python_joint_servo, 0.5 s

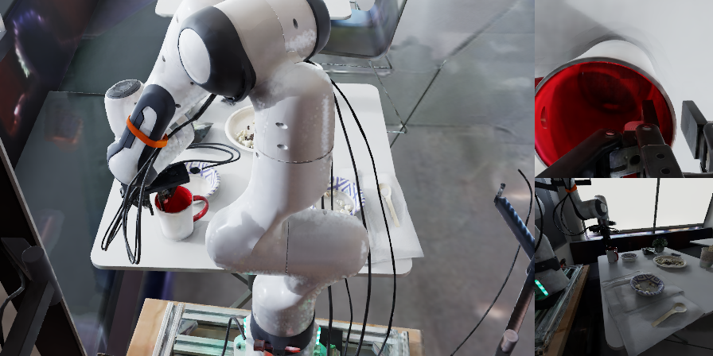R joints 4 7 44 -149 -19 152 35, 281 323 96, 3 -5 -100, -50 86 -6, 23. Camera -565 -30 1063, 71 8 -70, 13 -99 1
arm.servo_j([0.063, 0.119, 0.774, -2.606, -0.324, 2.653, 0.616])
arm.gripper.move(0.023)

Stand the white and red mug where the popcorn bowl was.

arm.servo_j([0.061, 0.119, 0.774, -2.606, -0.326, 2.653, 0.616])
arm.gripper.move(0.000)
